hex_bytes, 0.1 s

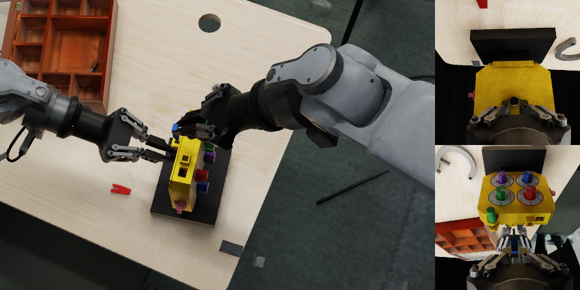R -59 783 355, -69 71 14, -20 -1 -98, 12. L -75 891 353, 89 41 -20, 21 1 98, 14. Camera 1015, 0 92 39, 100 0 0

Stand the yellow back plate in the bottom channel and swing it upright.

802804801800800800FFF800800800800800800FFF
